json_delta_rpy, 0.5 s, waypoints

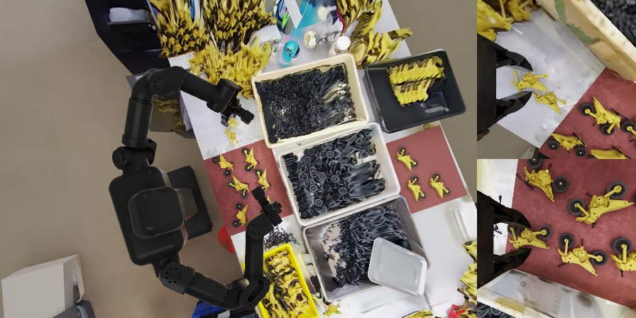R 455 -168 19, 8 0 -100, 97 23 8, 50. L 413 312 18, -9 -16 -98, -83 -54 16, 50. Camera 343 -13 1511, 3 8 -100, 94 -34 0

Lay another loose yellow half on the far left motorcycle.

{"right": {"position": {"x": -0.2, "y": 0.0, "z": -0.6}, "rotation": {"roll": 0.0, "pitch": 0.0, "yaw": 0.1}, "grip": 0.40}, "left": {"position": {"x": 0.6, "y": 0.1, "z": 20.6}, "rotation": {"roll": 0.0, "pitch": -0.1, "yaw": 0.0}, "grip": 0.41}}
